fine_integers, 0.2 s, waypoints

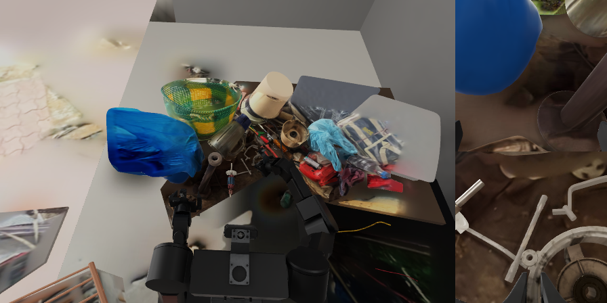R 555 -106 62, 37 59 -71, 76 -64 -14, 10. L 376 228 89, 92 1 -38, 1 -100 1, 99. Camera -100 43 1229, 53 0 -85, 4 -100 2
55482,-10647,6194,-23561,-10160,-8661,1009,37570,22789,8896,-26097,-207,-17460,9895

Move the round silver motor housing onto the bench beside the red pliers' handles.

55518,-10399,6268,-23507,-10062,-8680,0,37489,22846,8698,-26097,-207,-17460,9895
